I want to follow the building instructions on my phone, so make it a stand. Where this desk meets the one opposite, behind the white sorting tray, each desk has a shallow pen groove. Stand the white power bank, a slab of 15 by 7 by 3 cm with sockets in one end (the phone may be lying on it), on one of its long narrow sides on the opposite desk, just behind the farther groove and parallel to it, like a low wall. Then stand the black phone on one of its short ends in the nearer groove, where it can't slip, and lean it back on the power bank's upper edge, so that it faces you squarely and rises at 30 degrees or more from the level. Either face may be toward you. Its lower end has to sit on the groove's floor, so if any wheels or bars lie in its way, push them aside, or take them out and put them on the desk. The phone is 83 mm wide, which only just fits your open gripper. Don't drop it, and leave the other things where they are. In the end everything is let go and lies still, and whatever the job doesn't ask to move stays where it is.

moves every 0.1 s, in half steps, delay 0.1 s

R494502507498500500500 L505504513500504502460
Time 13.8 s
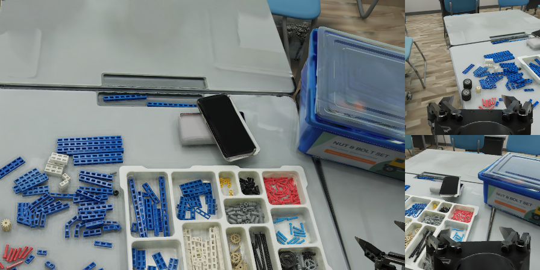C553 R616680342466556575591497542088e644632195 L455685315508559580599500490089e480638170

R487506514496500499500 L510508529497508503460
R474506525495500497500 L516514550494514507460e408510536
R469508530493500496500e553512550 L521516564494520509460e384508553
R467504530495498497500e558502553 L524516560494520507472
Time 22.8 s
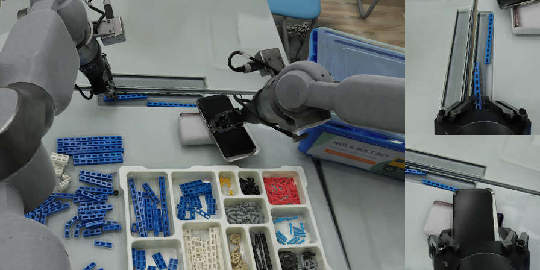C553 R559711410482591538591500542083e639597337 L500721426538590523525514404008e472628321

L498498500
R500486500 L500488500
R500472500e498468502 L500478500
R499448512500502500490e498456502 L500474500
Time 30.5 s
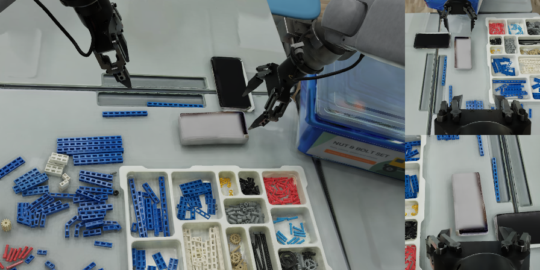C553 R568703414466594497489499599088e616581344 L503659389542591507515501401057e432591302

R500502492498492500500 L499490494e502460498
R500502492500490500500 L495488497500502502500
R501504494500494500500 L496492499
R500504498
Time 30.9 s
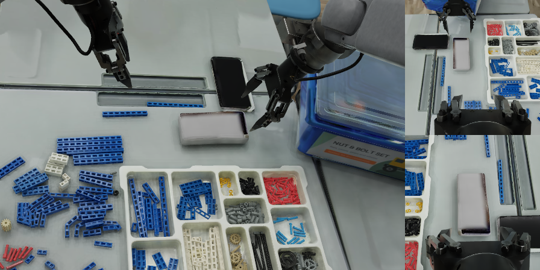C553 R568703412467594495483500599088e615582345 L503657388542590506515500401057e432586301

hold
R498502498
R497502497
R497502497
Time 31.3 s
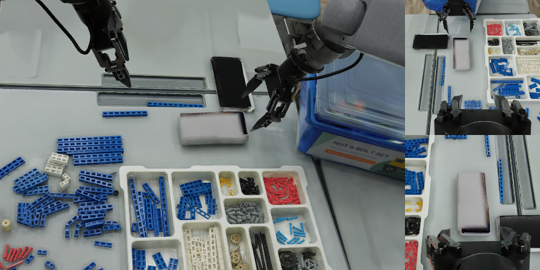C553 R568703412467594495483500599088e615582345 L503657388542590506515500401057e432586301

hold
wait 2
R486506497
R471512494
R453518490500498500500
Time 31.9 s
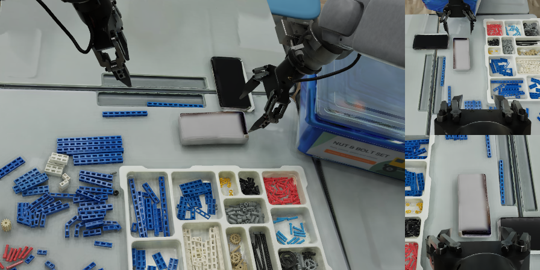C553 R567704412467594494483500599088e614582345 L503657388542590506515500401057e432586302

R447518491
R457514493
R468514497e497520503
R474516498e502524502
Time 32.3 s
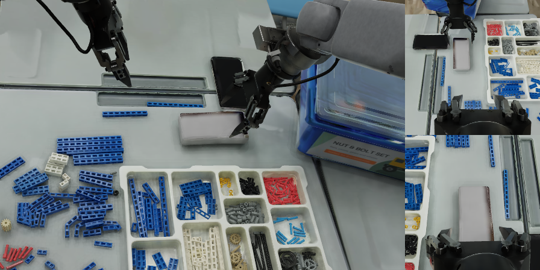C553 R557708410467594494482500598088e609585346 L503657388542590506515500401057e432586302

R476516499500500502500
R489508504
R493508503
R495510503
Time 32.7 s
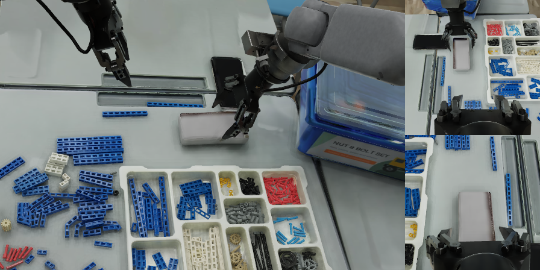C553 R554711409467594493481501598088e609588346 L503657388542590506515500401057e432586302

R496512501
R495510503
R497506505e510514500
R495506505e510516500
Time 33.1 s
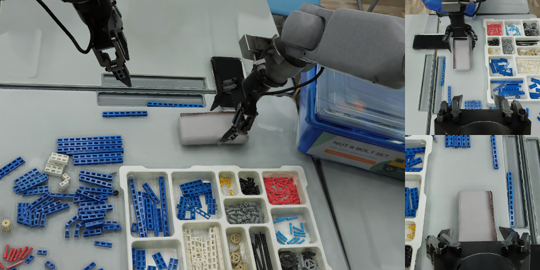C553 R553713409467594493481501598088e608590346 L503657388542590506515500401057e432586302

R497508503
R502508502
R502504502
R501500504
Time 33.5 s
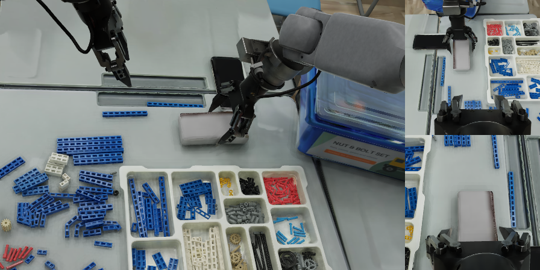C553 R553715408467594493481501598088e609592346 L503657388542590506515500401057e432586302

R501498506
R501498506
R499498504
hold
hold
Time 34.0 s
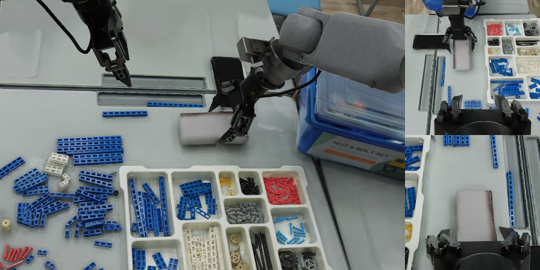C553 R553715409467594493481500598088e609593346 L503657388542590506515500401057e432586302

R500500502500500500460 L504500501
R500500500500500500460 L506500501
R500500500500500500460 L510500502
R500500500500500500460 L514500503e507478504
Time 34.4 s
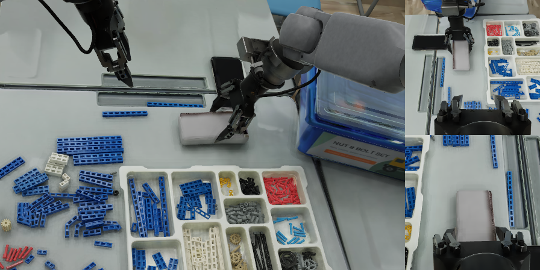C553 R553715409467594494481500598072e609593346 L504657388542590506514500401057e433585302

R500500500500500500460 L516500503e509472506
R500500500500500500460 L511502504
R500488500 L514502503
R500478500 L518502504
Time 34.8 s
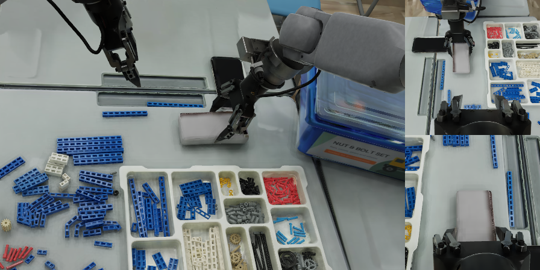C553 R553715409467594493481500598072e610592346 L507657388542590506514500401057e434582303

R500456502506500501490e534468493 L518500504
R499440504510500502490e547454490 L518500502e511478504
R488442497521500507490 L518500504e511474504
R484454490529500506490 L512502503
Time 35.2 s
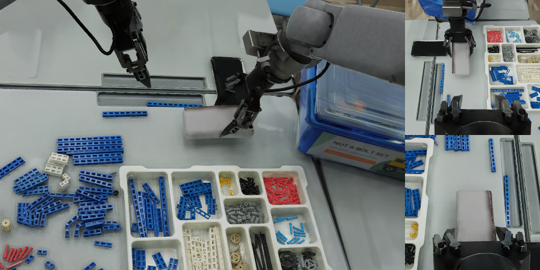C553 R553707410467594500482494598072e616586345 L511656389543590506515499401057e436581305

R487464475529498506490 L514502503
R485468474533498507490 L516502503
R485468476535500508490 L518500504
R485468474533498507490e559488474 L518500504e511480504
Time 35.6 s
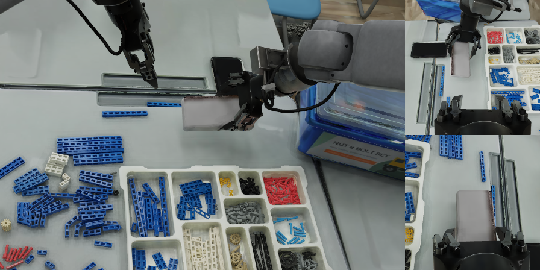C553 R551700408463590524483468593072e628575340 L514657389542591506514500401057e438579306

R485468476533498507490e556498475 L518500504e511476504
R482466480535500508490 L511502504
R480464479535498508490 L514502503
R484466480533498507490 L516502503
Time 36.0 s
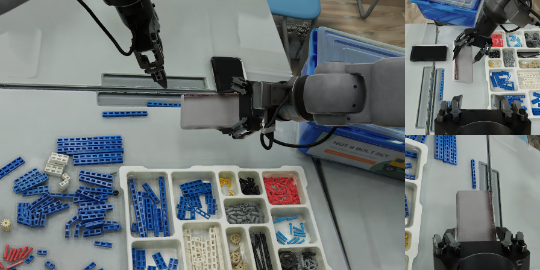C553 R549694405459579546485444582072e638575335 L518657390542590506514500401057e441576308

R489470483535500508490 L518500504
R488470481535500508490e528532492 L518500504e513478505
R489474477533500507490e524536495 L518502504500498498500e514476503
R485468483535500508490 L511502504
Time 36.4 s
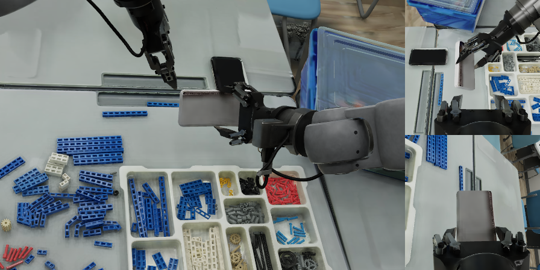C553 R548688402456562565488424564072e643579333 L522656390543590506515499401057e443574309

R485466484535500508490 L514502503
R487468485535500508490 L518500502
R487468485535500508490 L518500504e515482505
R487468485535500508490 L518500504e517478506
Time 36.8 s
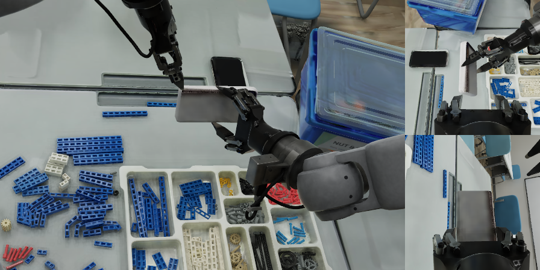C553 R546681399454540579492409541072e644587334 L525657391543590506515499401057e445573311

R486470487535500508490 L511502504
R488472489531500507490e474532515 L509500504
R493480494522500503490e472514516 L507500504
R495482497518498502490 L507500504e512480503
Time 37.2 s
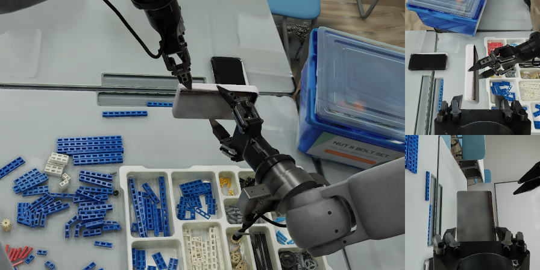C553 R543676396453519586496402520072e641596336 L528657391543590506515500401057e448570312

R497482497518500504490 L508500502e514476501
R497484497518500502490 L502502502
R492482498516500503490e477510511 L502502502
R496482501514500503490e477504511 L506502501
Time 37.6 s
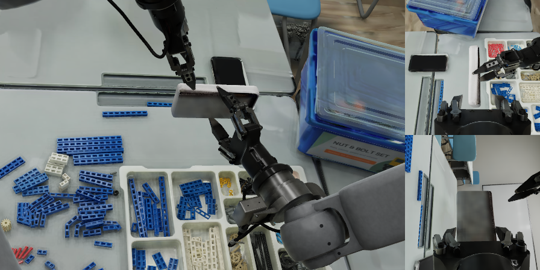C553 R543674395453509588498400509072e639600337 L529657391543590506515500401057e450567312

R494484499514500503490 L505500503e512482501
R498482500514500503490 L505500503e514478501
R496488499508500502490 L497500503
R497488503
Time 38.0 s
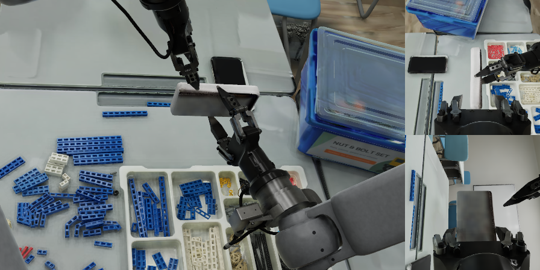C553 R543673394453502588499400502072e636602338 L530657391543590506515500401057e452565313

R495490503
R497490503
R497490503
R497492503
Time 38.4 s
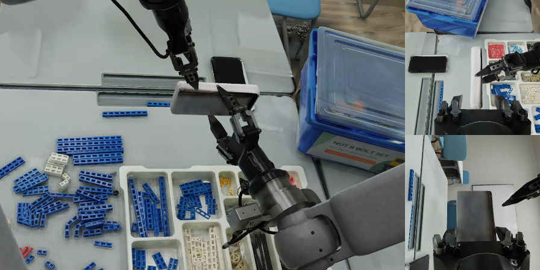C553 R542672394453501588499400501072e636602338 L530657392543590506515500401057e452565313

R498494502
R500496502
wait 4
L512514503500502500500
L525528507
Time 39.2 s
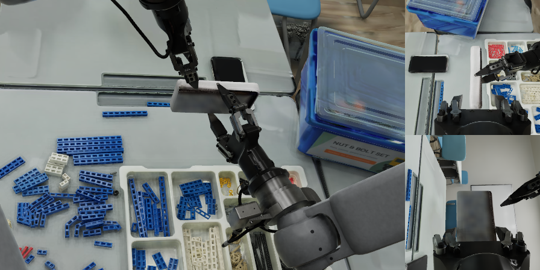C553 R542671394453500588500400500072e636602338 L530657392543590507515500401057e453565313

L530538504500504500500
L526532504
L520526504
L518522504
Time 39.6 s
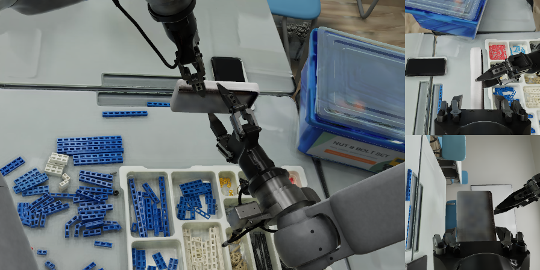C553 R542671394453500588500400500072e636602338 L535663393543590506513500401057e456568316

L516518501e518498510
L510510500e517492506
L503510503
L503510503
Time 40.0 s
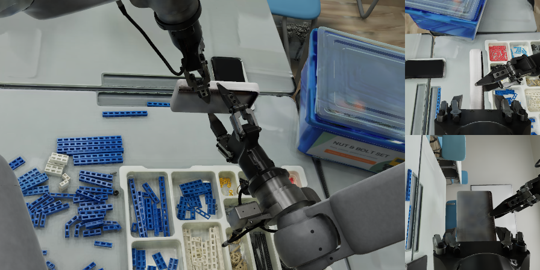C553 R542671394453500588500400500072e636602338 L537666393543590506513500401057e458568317

L508512500
L508512500
L508512500
L506510499
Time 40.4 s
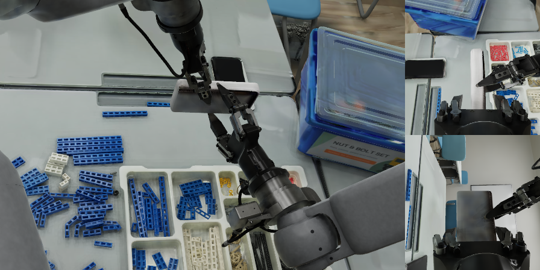C553 R542671394453500588500400500072e636602338 L538668394543590506513501401057e459569318

L504506499
L504504499e508494502
L504502499e508494502
hold
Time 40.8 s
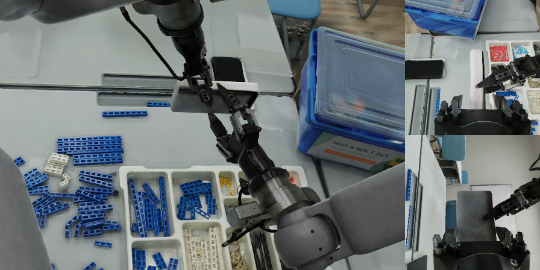C553 R542671394453500588500400500072e636602338 L539669393543590506513500401057e460569319

hold
hold
L500502500500502500460
L500502500500502500460
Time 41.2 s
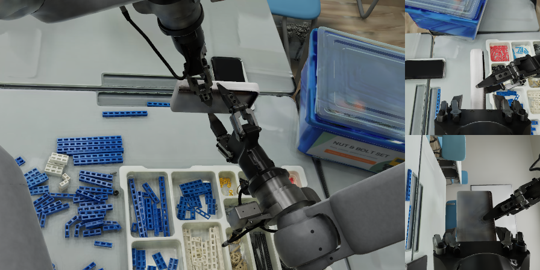C553 R542671394453500588500400500072e636602338 L539669394543590506513500401051e460568319

L500502498498500500460
L503504497498500500467
L503504497498500500467
L503504497498500500467
